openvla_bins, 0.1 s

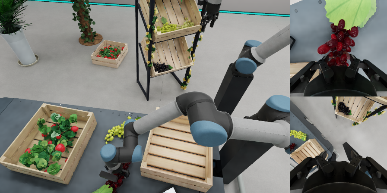R 387 -426 1107, 0 67 74, 75 -49 45, 85. L -150 455 1040, 8 68 73, -94 -19 28, 73. Camera 1123, 0 -67 -74

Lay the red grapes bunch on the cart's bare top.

128 128 128 128 128 128 255 128 127 127 128 128 128 254
